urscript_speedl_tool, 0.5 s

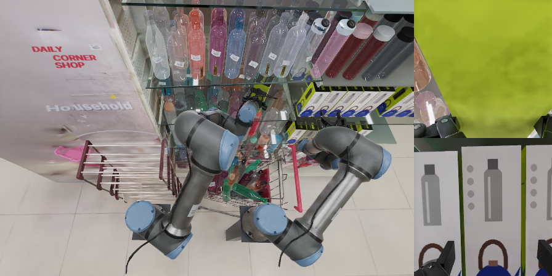R 695 966 671, 2 -15 99, 100 1 -2, 87. L 303 980 760, 36 58 73, 89 0 -45, 72. Camera 1081, 1 89 46, 100 -1 0

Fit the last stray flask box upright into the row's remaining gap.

speedl(in_tool([0.000, 0.000, 0.000, 0.00, 0.00, 0.00]), a=5) # right
rq_move(0) # right
speedl(in_tool([0.017, 0.001, -0.013, 0.00, 0.00, 0.00]), a=5) # left
rq_move(109) # left
